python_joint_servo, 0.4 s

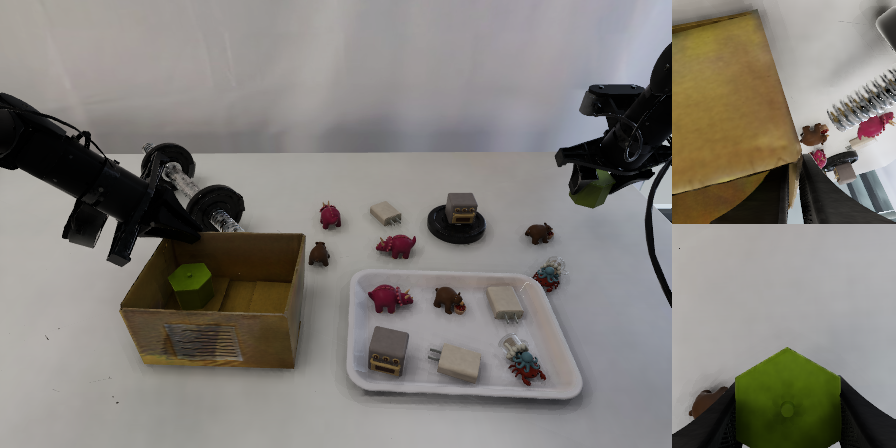R joints -13 145 -133 9 64 -14, 577 -405 90, 41 0 -91, 0 -100 0, 47. L joints -1 126 -93 -52 67 -55, 458 184 95, 17 -66 -73, 96 -5 27, 6. Camera -8 -16 457, 80 1 -60, 0 -100 -1
right.servo_j([-0.228, 2.532, -2.329, 0.158, 1.125, -0.252])
right.gripper.move(0.047)
left.servo_j([-0.009, 2.196, -1.618, -0.905, 1.174, -0.963])
left.gripper.move(0.006)

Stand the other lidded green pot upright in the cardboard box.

right.servo_j([-0.104, 2.315, -2.130, 0.177, 1.156, -0.294])
right.gripper.move(0.043)
left.gripper.move(0.001)
